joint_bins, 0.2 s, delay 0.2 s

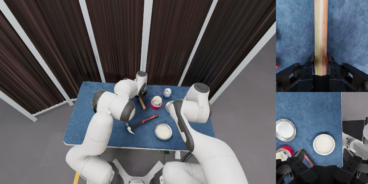R joints -1 -42 1 -154 0 113 46, 326 -251 302, 0 0 -100, -100 2 0, 85. L joints -24 40 4 -101 -4 141 -87, 625 32 25, 0 0 -100, 43 -90 0, 24. Camera -94 16 1158, 57 3 -82, 9 -100 3

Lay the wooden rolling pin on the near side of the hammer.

128 128 128 128 128 128 128 255 128 120 128 125 129 123 129 0
